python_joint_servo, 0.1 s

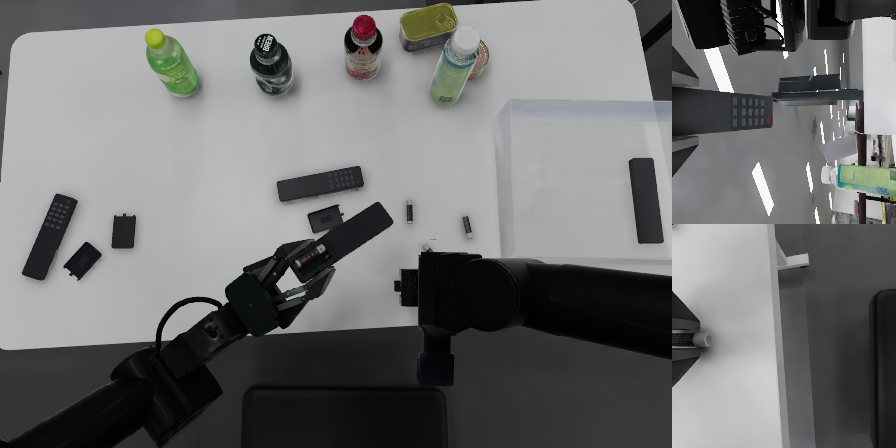R joints -77 -31 125 -93 37 -5 47, 372 -122 19, 14 0 -99, 0 100 0, 15. L joints -23 38 -79 -73 -140 61 4, 385 39 210, 55 -78 29, 82 58 1, 38. Camera 304 1 853, 20 2 -98, 1 -100 -2
right.servo_j([-1.346, -0.548, 2.186, -1.620, 0.647, -0.091, 0.815])
right.gripper.move(0.015)
left.servo_j([-0.402, 0.657, -1.374, -1.277, -2.452, 1.066, 0.076])
left.gripper.move(0.038)

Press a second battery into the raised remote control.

right.servo_j([-1.346, -0.547, 2.188, -1.619, 0.651, -0.092, 0.814])
right.gripper.move(0.000)
left.gripper.move(0.022)
